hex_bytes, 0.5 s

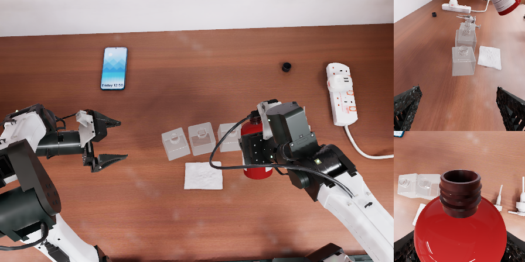R 129 720 282, -29 80 52, 95 15 29, 65. L -205 777 305, 88 42 21, 24 -1 -97, 86. Camera 899, -1 92 39, 100 1 0

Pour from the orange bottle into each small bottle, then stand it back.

AAA94B9C9777A097ED63580080080080080080003B
